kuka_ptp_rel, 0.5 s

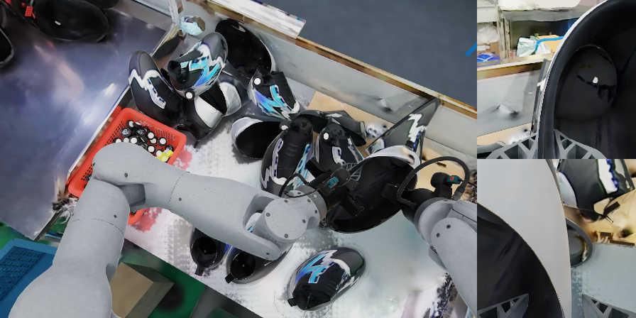R joints 60 -47 -72 -115 155 21 -24, 467 -212 286, 47 13 -87, 5 -99 -12, 29. L joints 32 -65 -8 -114 -80 13 64, 478 -106 283, 86 -39 -34, -40 -91 4, 7. Camera 152 15 992, 31 16 -94, 45 -89 0

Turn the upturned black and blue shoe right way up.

R: PTP_REL {A1 4.31, A2 1.12, A3 -0.99, A4 -1.59, A5 1.15, A6 2.48, A7 -1.14}
R: GRIP(29.7)
L: PTP_REL {A1 0.02, A2 -0.09, A3 0.09, A4 0.03, A5 0.01, A6 0.03, A7 0.10}
L: GRIP(0.0)
